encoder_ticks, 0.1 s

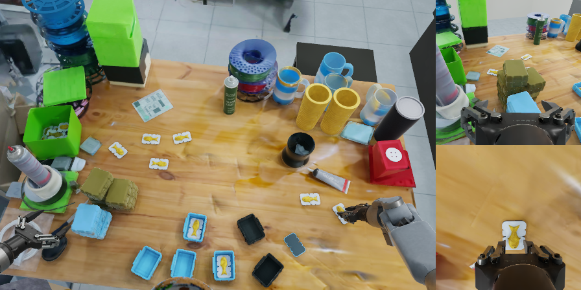R joints -112 -22 41 82 -101 18 30, 480 -490 19, 34 22 -91, -53 85 1, 35. L joints 131 -52 -110 -122 -52 35 52, 292 454 223, 75 -31 -59, -37 -93 2, 103. Camera 42 -43 1233, 48 3 -88, 10 -99 2
778,1795,2516,2984,901,2251,2390,35,3539,1454,796,662,1461,2443,2637,103

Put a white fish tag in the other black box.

770,1794,2520,2982,904,2247,2387,30,3539,1454,796,662,1461,2443,2637,103
